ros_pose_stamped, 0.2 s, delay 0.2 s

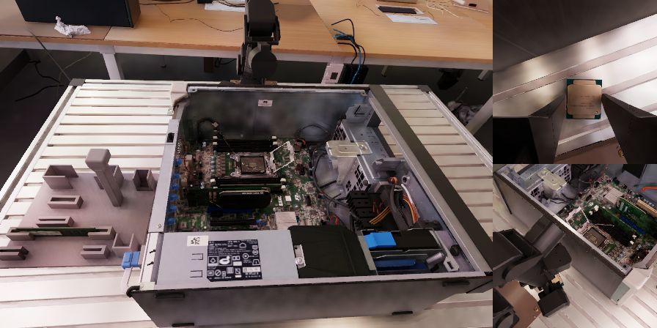R 153 -22 -10, 26 -11 -96, -37 -93 0, 42. Camera 739 -124 470, -66 12 -74, 11 99 6
pose: {position: {x: 0.1525, y: -0.0219, z: -0.0096}, orientation: {x: 0.972, y: -0.187, z: 0.138, w: 0.029}}
gripper: {position: 0.0421}

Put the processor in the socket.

pose: {position: {x: 0.1515, y: -0.0262, z: -0.0025}, orientation: {x: 0.970, y: -0.200, z: 0.137, w: 0.031}}
gripper: {position: 0.0353}
